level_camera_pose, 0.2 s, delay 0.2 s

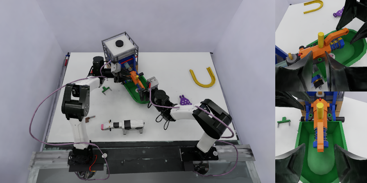R 53 850 533, -51 17 85, 86 2 51, 59. L -34 814 601, 100 7 7, 5 18 -98, 22. Camera 981, 2 86 52, 100 -2 0
R513712383449517585586502551059 L491704400600507507505518402022

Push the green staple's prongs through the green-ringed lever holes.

R515716382451524584586500551059 L492704400600507506505517402022
